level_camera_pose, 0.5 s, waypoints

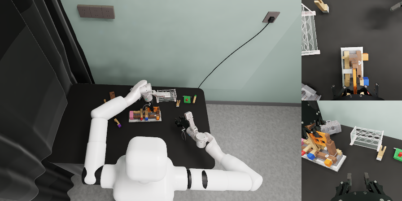R 235 1168 581, -42 42 80, 88 0 47, 29. L 47 1154 664, 26 97 2, 6 0 -100, 6. Camera 1309, 2 85 53, 100 -3 0
R559792395458542580588500547029 L512788416526597502506500400006

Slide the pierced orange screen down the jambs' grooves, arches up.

R559792395458542580589500547030 L512794416525597502506500400004
